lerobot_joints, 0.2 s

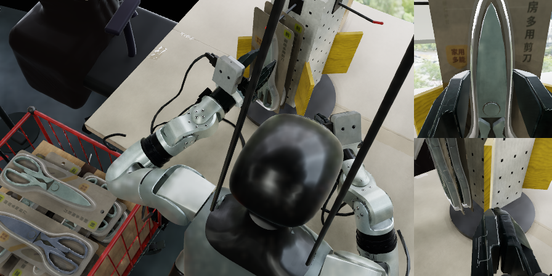R joints -36 -21 13 -42 49 63 -12, 306 17 165, 70 69 -18, 70 -71 -1, 0. L joints -8 52 8 -42 -56 15 19, 323 159 244, 93 -26 25, -27 -96 0, 37. Camera -213 -34 870, 44 27 -86, 52 -86 0
{"right_j1.pos": -35.6, "right_j2.pos": -20.8, "right_j3.pos": 13.1, "right_j4.pos": -41.8, "right_j5.pos": 48.5, "right_j6.pos": 63.0, "right_j7.pos": -12.4, "right_grip.pos": 0, "left_j1.pos": -7.5, "left_j2.pos": 52.2, "left_j3.pos": 7.7, "left_j4.pos": -42.0, "left_j5.pos": -56.4, "left_j6.pos": 14.8, "left_j7.pos": 18.8, "left_grip.pos": 45}

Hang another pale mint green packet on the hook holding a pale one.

{"right_j1.pos": -35.6, "right_j2.pos": -20.8, "right_j3.pos": 13.1, "right_j4.pos": -41.8, "right_j5.pos": 48.5, "right_j6.pos": 63.0, "right_j7.pos": -12.4, "right_grip.pos": 0, "left_j1.pos": -11.9, "left_j2.pos": 52.3, "left_j3.pos": 4.8, "left_j4.pos": -43.1, "left_j5.pos": -56.9, "left_j6.pos": 19.2, "left_j7.pos": 25.8, "left_grip.pos": 0}
